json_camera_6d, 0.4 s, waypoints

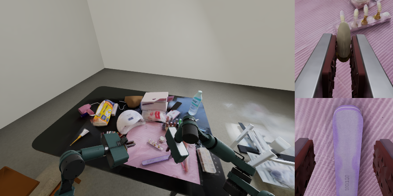R 124 320 576, -18 80 57, 20 60 -78, 32. L -84 252 550, 69 14 71, 57 50 -65, 7. Base. Camera 654, 0 -79 -61
{"right": {"position": [0.124, 0.320, 0.576], "rotation": [0.963, 0.022, 0.270, 0.204, 0.598, -0.775], "gripper": 0.032}, "left": {"position": [-0.084, 0.252, 0.550], "rotation": [0.448, -0.853, -0.268, 0.571, 0.503, -0.649], "gripper": 0.007}, "base": [0.000, 0.000, 0.000]}

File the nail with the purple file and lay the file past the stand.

{"right": {"position": [0.124, 0.320, 0.576], "rotation": [0.963, 0.022, 0.269, 0.203, 0.598, -0.776], "gripper": 0.032}, "left": {"position": [-0.088, 0.250, 0.551], "rotation": [0.429, -0.860, -0.276, 0.574, 0.495, -0.652], "gripper": 0.000}, "base": [0.000, 0.000, 0.001]}
